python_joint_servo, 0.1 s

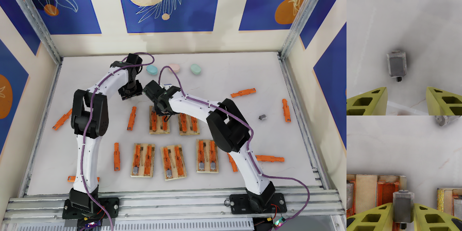R joints 46 131 104 -44 20 38, 404 19 37, 46 -2 -89, 6 -100 5, 19. L joints -17 133 110 -56 -9 -34, 485 186 34, 24 10 -97, 33 -94 -1, 35. Camera -178 -4 954, 51 0 -86, -3 -100 -2
right.servo_j([0.795, 2.283, 1.813, -0.762, 0.353, 0.669])
right.gripper.move(0.019)
left.servo_j([-0.297, 2.316, 1.928, -0.971, -0.154, -0.599])
left.gripper.move(0.035)

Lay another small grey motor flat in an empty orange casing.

right.servo_j([0.802, 2.262, 1.791, -0.675, 0.345, 0.660])
right.gripper.move(0.006)
left.servo_j([-0.279, 2.311, 1.946, -0.930, -0.219, -0.696])
left.gripper.move(0.036)
